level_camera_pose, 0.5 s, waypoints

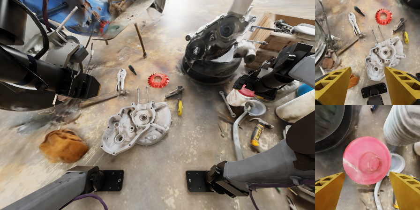R 438 404 312, 22 91 36, 85 0 -52, 92. L -225 238 206, 12 89 45, 97 0 -26, 67. Camera 531, -1 86 51, 100 1 0
R610601328522591536585500448092 L444560302512589545597500474067

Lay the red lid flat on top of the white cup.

R602590316522590537585500448093 L444560302513589545597500474068
